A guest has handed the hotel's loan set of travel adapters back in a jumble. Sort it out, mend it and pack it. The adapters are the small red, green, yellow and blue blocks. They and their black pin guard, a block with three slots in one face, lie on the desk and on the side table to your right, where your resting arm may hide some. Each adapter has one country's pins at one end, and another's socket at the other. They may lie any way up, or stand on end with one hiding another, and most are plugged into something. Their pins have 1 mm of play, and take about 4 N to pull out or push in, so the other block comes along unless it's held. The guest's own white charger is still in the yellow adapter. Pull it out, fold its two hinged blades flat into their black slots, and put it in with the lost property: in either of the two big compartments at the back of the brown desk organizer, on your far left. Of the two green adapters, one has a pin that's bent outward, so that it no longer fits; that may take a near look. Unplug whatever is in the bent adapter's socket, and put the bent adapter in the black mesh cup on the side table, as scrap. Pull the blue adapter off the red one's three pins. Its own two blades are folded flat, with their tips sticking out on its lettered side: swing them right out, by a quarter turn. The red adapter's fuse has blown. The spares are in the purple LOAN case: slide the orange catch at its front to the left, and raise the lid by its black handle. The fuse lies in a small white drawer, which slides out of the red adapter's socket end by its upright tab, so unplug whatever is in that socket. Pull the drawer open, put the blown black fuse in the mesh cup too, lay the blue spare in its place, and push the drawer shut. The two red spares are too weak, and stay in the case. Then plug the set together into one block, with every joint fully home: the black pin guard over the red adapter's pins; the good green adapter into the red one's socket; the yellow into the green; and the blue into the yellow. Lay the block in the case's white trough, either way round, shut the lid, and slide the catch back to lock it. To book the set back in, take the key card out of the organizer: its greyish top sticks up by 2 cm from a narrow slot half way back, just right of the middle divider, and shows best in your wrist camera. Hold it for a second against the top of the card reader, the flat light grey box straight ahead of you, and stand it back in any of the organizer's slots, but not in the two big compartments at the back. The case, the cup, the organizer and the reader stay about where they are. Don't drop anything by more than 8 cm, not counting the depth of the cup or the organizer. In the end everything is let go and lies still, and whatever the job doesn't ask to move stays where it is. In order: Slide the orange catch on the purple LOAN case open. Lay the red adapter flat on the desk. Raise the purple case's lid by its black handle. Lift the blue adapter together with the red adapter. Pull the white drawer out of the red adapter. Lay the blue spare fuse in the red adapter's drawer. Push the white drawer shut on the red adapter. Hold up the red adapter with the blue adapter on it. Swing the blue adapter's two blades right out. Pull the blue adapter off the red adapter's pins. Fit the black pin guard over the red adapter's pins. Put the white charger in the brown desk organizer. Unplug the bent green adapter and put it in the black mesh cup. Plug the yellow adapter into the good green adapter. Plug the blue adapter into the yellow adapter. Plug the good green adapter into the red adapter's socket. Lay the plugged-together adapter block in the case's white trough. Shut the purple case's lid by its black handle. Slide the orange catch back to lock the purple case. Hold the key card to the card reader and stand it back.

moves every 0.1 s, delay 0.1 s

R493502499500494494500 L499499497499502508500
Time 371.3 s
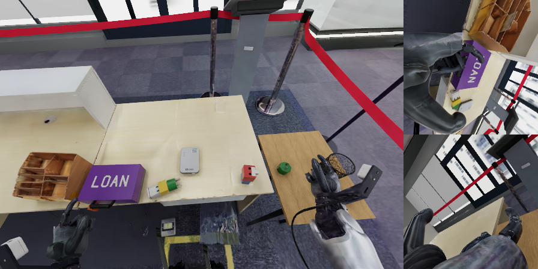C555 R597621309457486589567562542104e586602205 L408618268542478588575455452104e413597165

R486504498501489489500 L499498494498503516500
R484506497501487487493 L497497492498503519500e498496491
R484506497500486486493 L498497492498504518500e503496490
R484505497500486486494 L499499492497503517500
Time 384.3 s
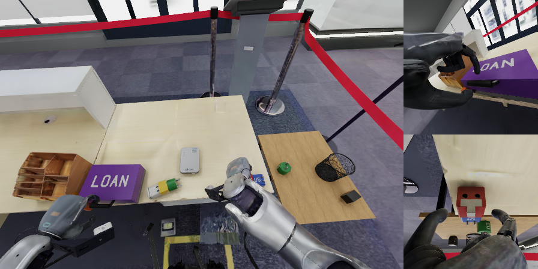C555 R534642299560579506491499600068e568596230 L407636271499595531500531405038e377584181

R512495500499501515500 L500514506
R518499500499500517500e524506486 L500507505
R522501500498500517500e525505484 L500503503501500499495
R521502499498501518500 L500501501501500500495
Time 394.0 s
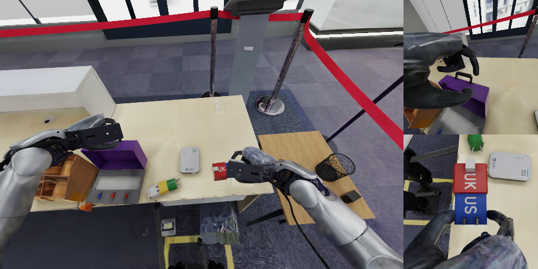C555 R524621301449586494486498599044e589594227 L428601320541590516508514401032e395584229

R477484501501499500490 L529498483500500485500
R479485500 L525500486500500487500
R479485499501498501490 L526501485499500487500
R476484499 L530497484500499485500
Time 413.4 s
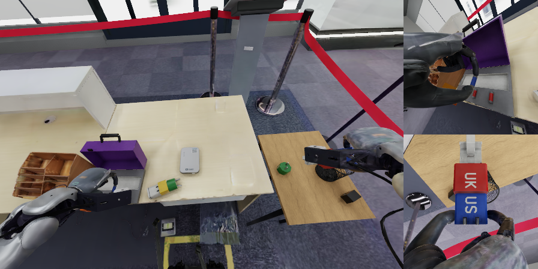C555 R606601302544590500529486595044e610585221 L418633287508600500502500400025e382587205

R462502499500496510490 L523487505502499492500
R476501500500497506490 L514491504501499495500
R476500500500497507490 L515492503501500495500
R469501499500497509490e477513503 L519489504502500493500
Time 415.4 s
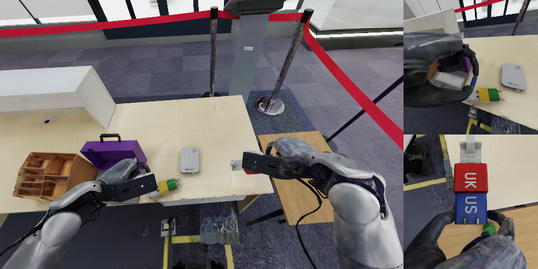C555 R549607299491600504511497599044e578599221 L454618290547588504505502400025e403597207

R462509497500495510490 L522488504501499492500
R476507497499497506490 L514491504501499495500
R477507498499497506490 L514491504501499495500e517504500
R469508498500497508490 L519489504501499493500e521504500
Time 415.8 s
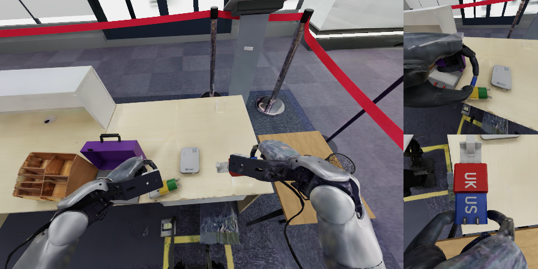C555 R537609299480598504506497600044e573600220 L461615291555584505506502400025e409599208

R463510497499496510490 L525488502501499491500
R476507497499497507490 L515492502501499495500
R477507498499497506490 L514493502500499495500
R469509498500496508490 L518491503500499494500
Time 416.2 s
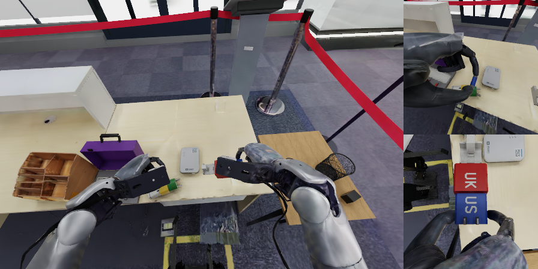C555 R526612298469595502502498600044e569601219 L468612291562578506507502400025e415600208

R466510497500496509490 L521489503501499493500
R477507497499497506490 L514491504501499495500
R481506497499498505490 L511493503501500495500
R481505499500498505490 L511493503501500495500
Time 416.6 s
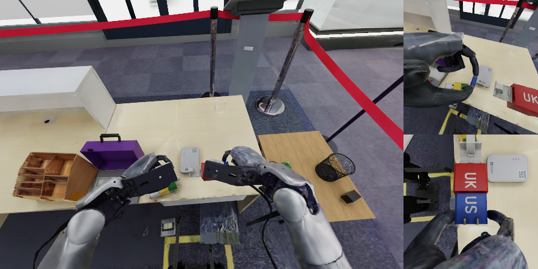C555 R515615298460592500498499600044e565601218 L475609292568573506507501400025e420600209

R482506498500497505490 L510493503501499496500e512500500
R486505499500498504490 L508493503501499497500e510500500
R488503499500499503490 L507495502
R490502499 L505497502500500498500
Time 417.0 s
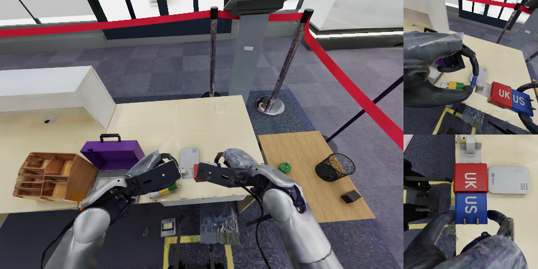C555 R510618297456590499495499600044e564601218 L479607292571571506508501400025e423600209

R491502499500499502490 L504496503
R493501499 L503496503501499498500
R493501500500499502490e504499503 L502496502
R493501500e505499504 L502497502
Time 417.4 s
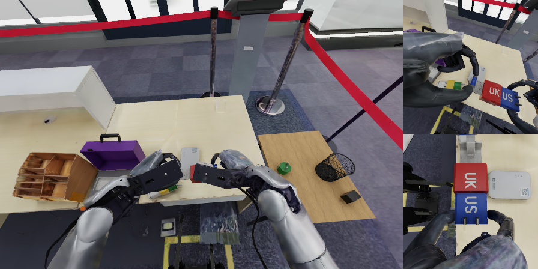C555 R506618297453588499494499600044e563601218 L480607293572569507508501400025e424600209

R496502500500499501490 L502497502501499499500
R496501500 L502497502
R497500500 L501498502
R498500500 Le496499502
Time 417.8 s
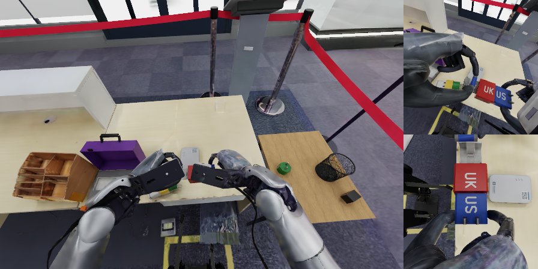C555 R506619297453588498494499600044e564600219 L482606293573568507508502400025e425600209

L499499502e495499502
L497499503
L497499502
L498499502
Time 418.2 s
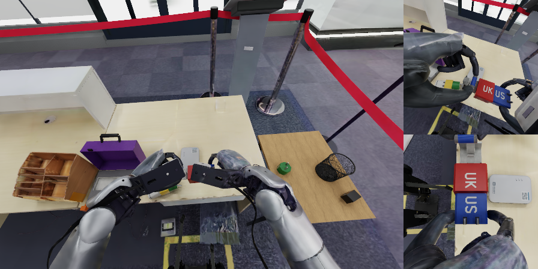C555 R505619297453588498493499600044e564600219 L481606293573568507508502400025e424600209

hold
hold
hold
hold
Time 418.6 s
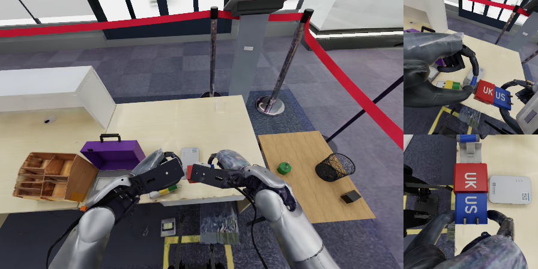C555 R505619297452588498493498600044e564600219 L481606293573568508509502400025e424600210

hold
L500506501499501497500
L499511503499501495500
L497514503500501497500
L499513501
L500508500
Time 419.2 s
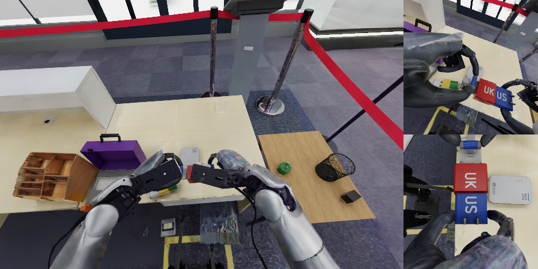C555 R505619297452588498493498600044e564600219 L481610294576564507507502400025e423600210

L500506500
L500507500e494499502
L501508499e493499502
L498505501
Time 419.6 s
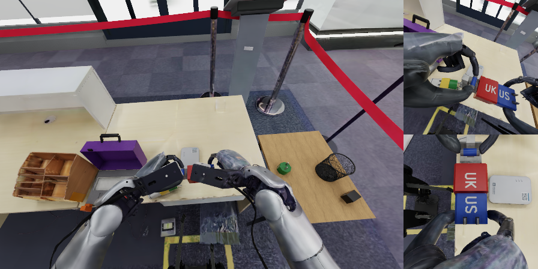C555 R505619297452588498493498600044e564600219 L481613294576565506507502400025e422600210

L499503501
L500504500
L501505500
L501506500
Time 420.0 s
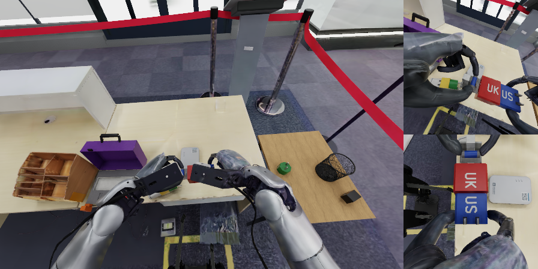C555 R505619297452588498493498600044e564600219 L481615294576565506507502400025e421600210

L501504500
L501502499500500499519
L501500499500500499519
L501500499499500500509
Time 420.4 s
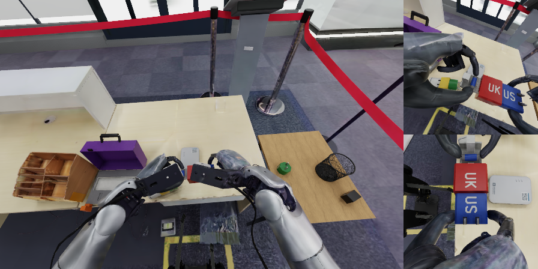C555 R505619297452588498493499600044e564600219 L481616294576564507507502400035e421600210

hold
hold
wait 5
L498489500
L496477499501500499500
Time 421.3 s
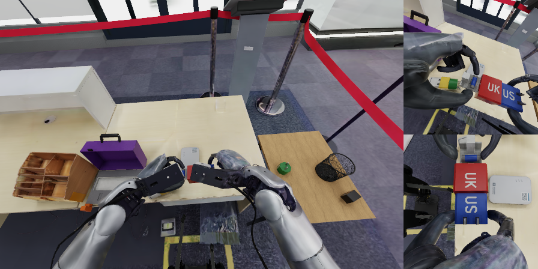C555 R505619297452588498493499600044e564600219 L481614294576564506507500400035e421600210

L490482499502500494495
L484494499501500489495
L480503498500499487493
L480506498500499486493
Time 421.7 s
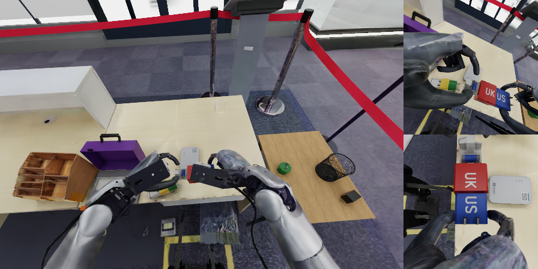C555 R505619297452588498493499600044e564600219 L476608294585552507507502400031e419600208

L485513498500500490493
L490518499500500494493
L497521500499500497493
L501525501499499500493
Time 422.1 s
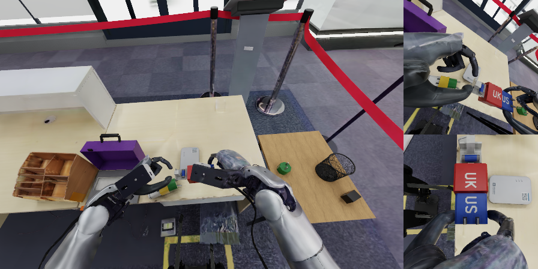C555 R505619297452588498493499600044e564600219 L472614293591541507507502400018e417600206

L507515501500500501494
L511503501
L513497502
L513499501
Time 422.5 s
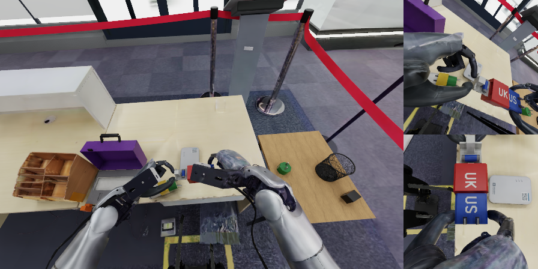C555 R505619297452588498493498600044e564600219 L475617293590542507507501400011e419600207

L513499501
L513498501
L512498501
L511499501
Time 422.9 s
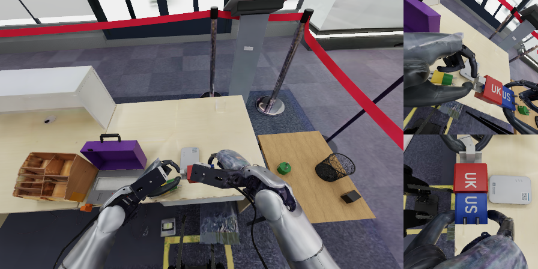C555 R505619297452588498493498600043e564600219 L480617294590542507507501400011e422600208

L509499501e499499505
L505499501e496499504
L501500502
L503501502
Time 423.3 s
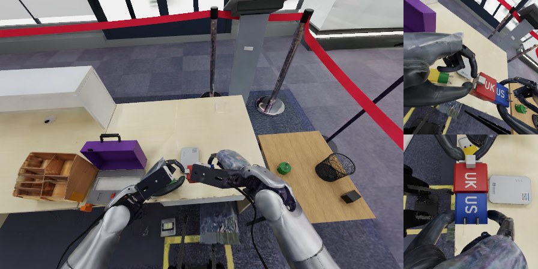C555 R505619297452588498493498600043e564600219 L483616294591542507507502400011e422600209

L505500501
L505500501
L505500501
L504500501
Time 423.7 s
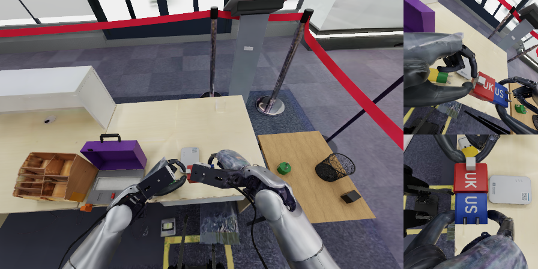C555 R505619297452588498493498600043e564600219 L485617294590542507507501400011e423600209

hold
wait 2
L487495499
L473491498
L468487497503499499509
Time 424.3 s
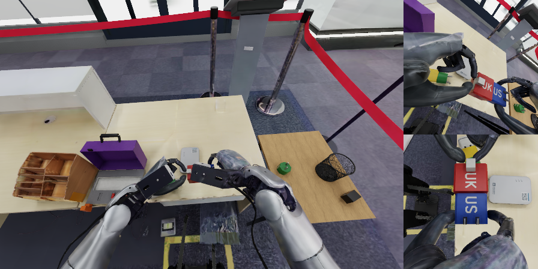C555 R505619297452588498493498600043e564601219 L480614294591541507507502400011e421600208

L474485495506499499509
R497486497507499502490 L486481493510500498522
R494472495513498503490 L494479493513500496521
R494469493515498503490 L498479493514499496529
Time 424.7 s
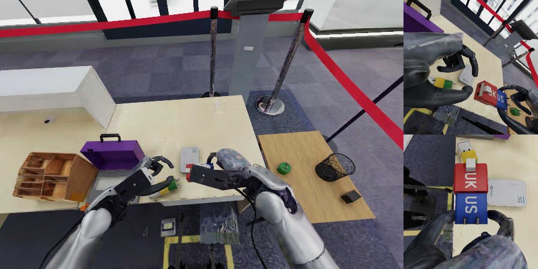C555 R504614296450587504492492599043e564601218 L475607292592537512507513401027e416601205

R494470494516498503490 L499480493514499496522
R494470493516498503490e511501496 L500479493514500496527
R494470493515498502490e510501498 L500479493514500496520
R495470494515498502490 L500478493514499496510
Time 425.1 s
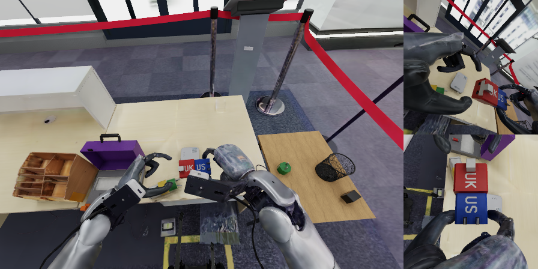C555 R501601294446581522491468594043e567602216 L474597290594528520510533406063e416601203

R494469494516498503490 L500478493514499496500
R497483496509499501490 L500487496508500497500
R499497499 L500497499e496499501
Le495499501
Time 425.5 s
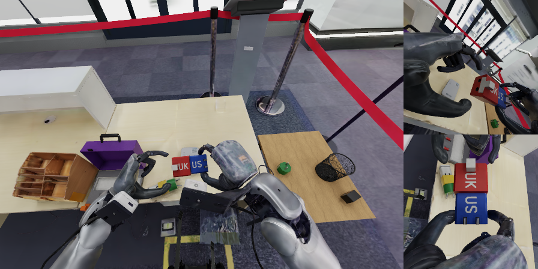C555 R499591292443575533490453588043e568602216 L475590287595520523512546412067e416601202

L497501501
L498500501
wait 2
L506501502
L512502503
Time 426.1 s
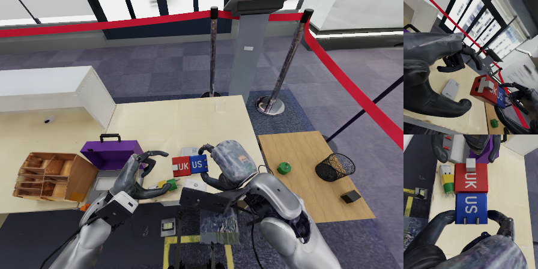C555 R499591292443575533490453588043e568602216 L475591288595521524512546412067e416601203

L515501503501500501500
L510500503
L508500503
L508501502e499499507
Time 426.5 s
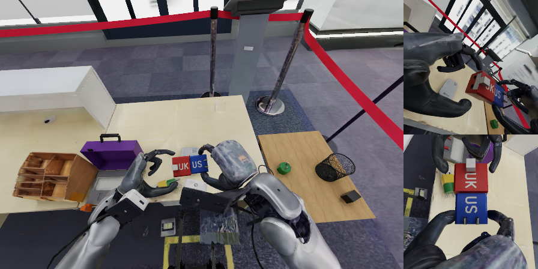C555 R499591292443575533490453588043e568602216 L479592289595522524512547413067e418601204

L508501501e498498506
L504501502
L504501502
L505501501
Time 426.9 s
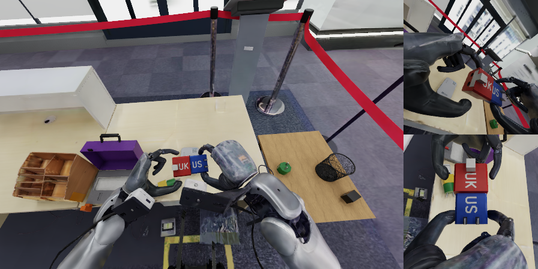C555 R499591292443575533490453588043e568602216 L482592290595522524512547413067e418601206

L506501501
L505500500
L503499500500501499491
L501500500500501500491e496499503
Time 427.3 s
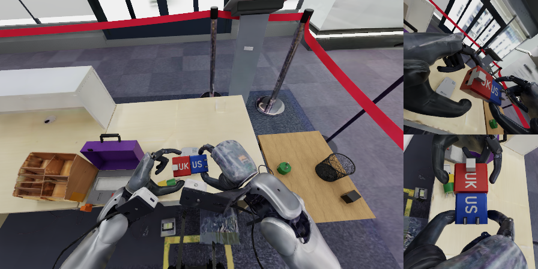C555 R499591292443575533490453588043e568602216 L483592290595521524512547413067e419600207

L501500500500500500481e496499503
L499500501500500500481
L500500500500500500481
L500500500500500500481
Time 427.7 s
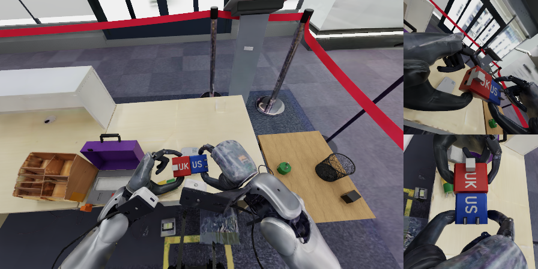C555 R499591292443575533490453588043e568602216 L483592290595521524511547412048e419600207

L500500500500500500491
L500500500500500500491
L500500500500500500491
hold
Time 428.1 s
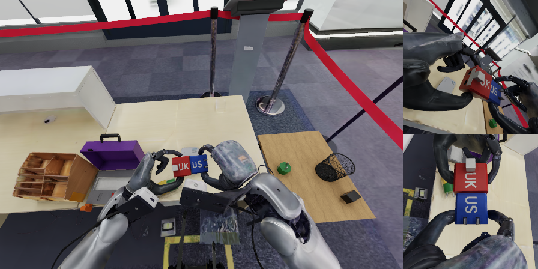C555 R499591292443575533490453588043e568602216 L483592290595521524511547412048e418600207

hold
hold
R500500500500500500526
R500500500500500500526
R500500500500500500516
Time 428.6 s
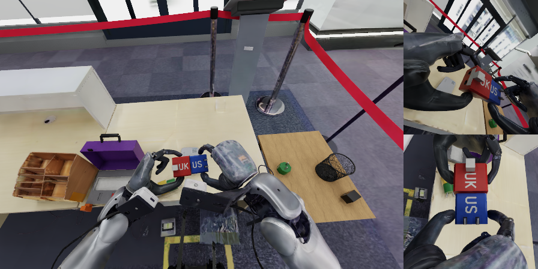C555 R499591292443575534490453588060e568602216 L483592290595521524511547412048e418600207

R500500500500500500505
hold
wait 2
R509489495
R517477490
